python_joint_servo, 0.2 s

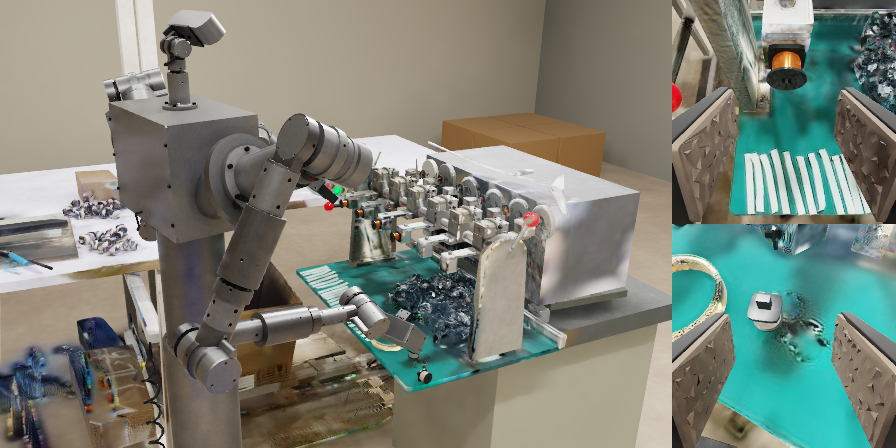R joints 65 -118 -92 -109 17 35 -22, 360 -232 65, 71 21 -67, 24 -97 -5, 46. L joints 73 108 -77 -118 6 84 -20, 513 291 255, 69 -15 -71, -21 -98 1, 46. Camera -563 -1214 843, 55 76 -34, 81 -59 0
right.servo_j([1.128, -2.066, -1.612, -1.897, 0.289, 0.616, -0.379])
right.gripper.move(0.046)
left.servo_j([1.269, 1.881, -1.340, -2.051, 0.108, 1.472, -0.348])
left.gripper.move(0.046)

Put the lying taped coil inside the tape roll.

right.servo_j([0.971, -2.185, -1.575, -1.968, 0.175, 0.576, -0.344])
left.gripper.move(0.045)
